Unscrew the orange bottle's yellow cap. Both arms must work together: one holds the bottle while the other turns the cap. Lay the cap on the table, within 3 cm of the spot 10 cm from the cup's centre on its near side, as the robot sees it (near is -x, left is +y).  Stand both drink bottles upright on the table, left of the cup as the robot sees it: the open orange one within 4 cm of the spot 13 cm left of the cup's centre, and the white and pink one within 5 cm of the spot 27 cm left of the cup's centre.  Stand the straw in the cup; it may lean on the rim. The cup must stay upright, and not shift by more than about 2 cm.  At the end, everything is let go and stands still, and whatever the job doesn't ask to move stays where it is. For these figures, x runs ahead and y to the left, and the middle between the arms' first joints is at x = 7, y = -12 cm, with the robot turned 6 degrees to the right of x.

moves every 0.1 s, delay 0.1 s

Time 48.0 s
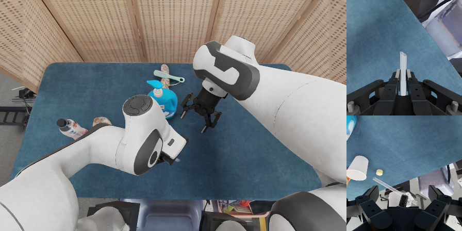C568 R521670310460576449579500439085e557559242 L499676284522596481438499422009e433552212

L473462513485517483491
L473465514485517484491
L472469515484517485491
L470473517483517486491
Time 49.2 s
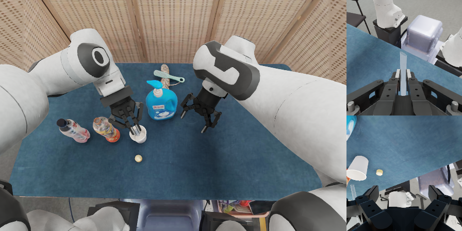C568 R521670310460576449579500439085e557559242 L470659302536567435413499450009e438554241

L495502502495506496491
L498496498497505496491
L499492497498504496491
L499490496498504496491
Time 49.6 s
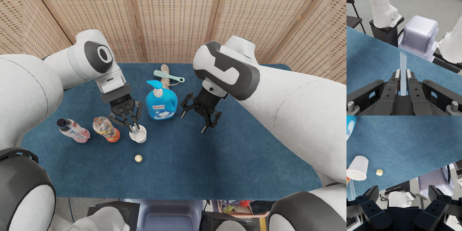C568 R521670310460576449579500439085e557559242 L468662304534565432412498453009e441556248

L499490495498503497491
L499491494498503497491
L498508497498503497491
L498525499499502498491
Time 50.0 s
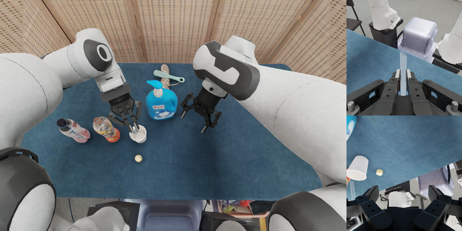C568 R521670310460576449579500439085e557559242 L468661304534564431411499455009e441556249

L498540501
L500551502
L502554503
L504554503
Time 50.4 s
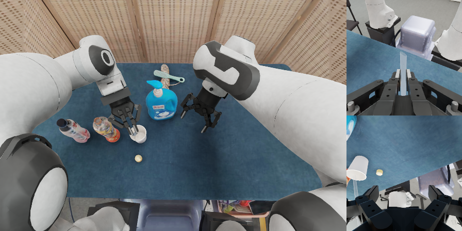C568 R521670310460576449579500439085e557559242 L466669303533562429410499457009e443559254

L506543503
L507533503502498499491
L507520503502498499491
L507511504502497498491
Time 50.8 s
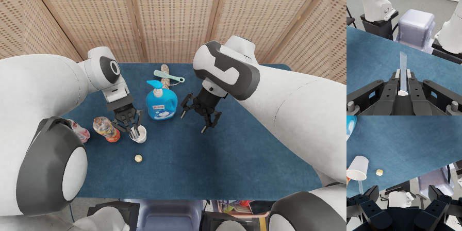C568 R521670310460576449579500439085e557559242 L465681303532561428409497458009e446562261

L508506504503497498529
L508505505503497498529
L508504505503497499528
L508504504503497499520
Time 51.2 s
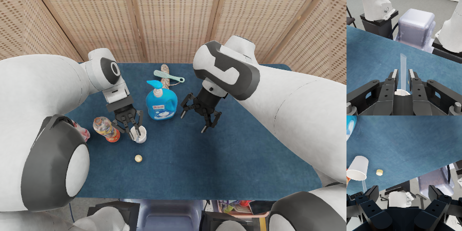C568 R521670310460576449579500439085e557559242 L466682304533561428409498458027e446563262

L504500507502498499511
L500495509
L492484518
L487475527
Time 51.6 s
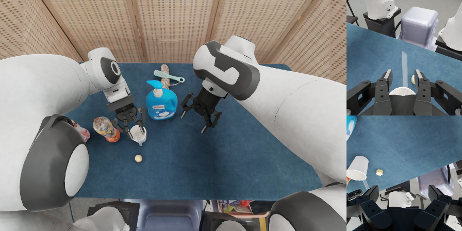C568 R521670310460576449579500439085e557559242 L467682306534563430410500456039e445563262

L483462530500497501500
L479453530501494502500
L480455523500493504500
L481457516500493504500
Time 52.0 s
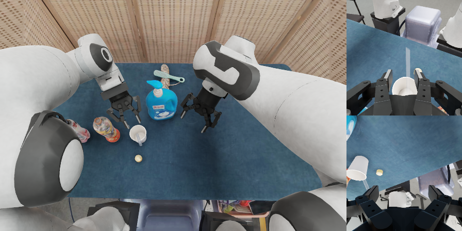C568 R521670310460576449579500439085e557559242 L463674315538565434412503452039e443563262

L487469506499495504500
L491480499498497504500
L495488495497499503500
L496493493497500503500
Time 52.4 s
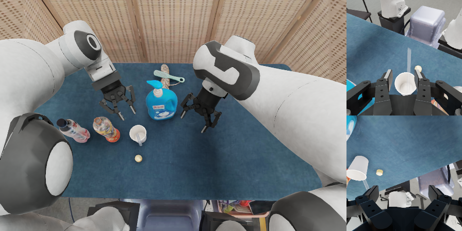C568 R521670310460576449579500439085e557559242 L460666320541567438415503448039e441561259

L496493493497500503500
L496494493497500503500
L496494494497501502500
L497495496
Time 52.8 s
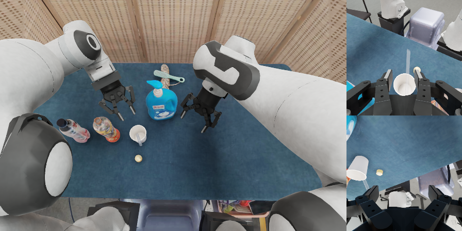C568 R521670310460576449579500439085e557559242 L460666319540566436415501447039e441561259

L498496498
hold
hold
hold
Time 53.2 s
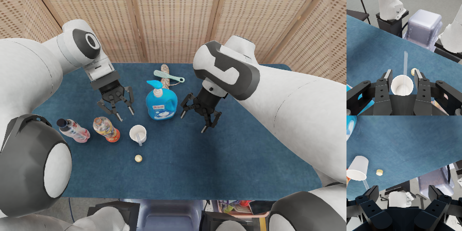C568 R521670310460576449579500439085e557559242 L459664318539566436415500448039e441561259

hold
hold
hold
hold
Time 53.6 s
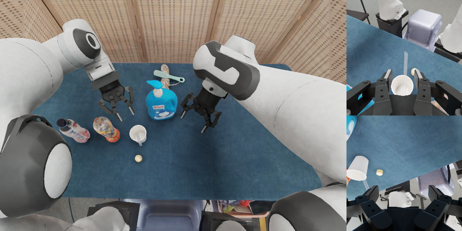C568 R521670310460576449579500439085e557559242 L459664318539566436415500448039e441561259

hold
hold
hold
hold
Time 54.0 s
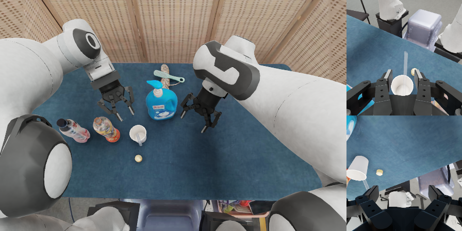C568 R521670310460576449579500439085e557559242 L459664318539566436415500448039e441561259

hold
hold
hold
hold
